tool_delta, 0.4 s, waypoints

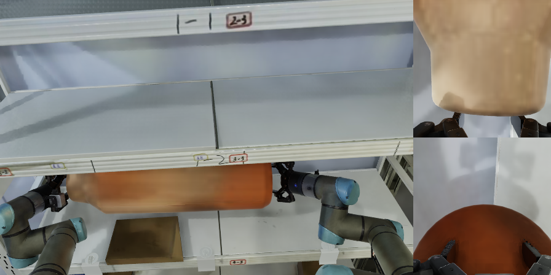R 185 869 869, -62 43 65, -1 83 -56, 88. L -545 855 862, 23 43 88, 3 90 -44, 63. Camera 1032, -3 61 79, 100 5 0

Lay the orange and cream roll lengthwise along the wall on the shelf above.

R463500457493498504500 L519494447492500498501
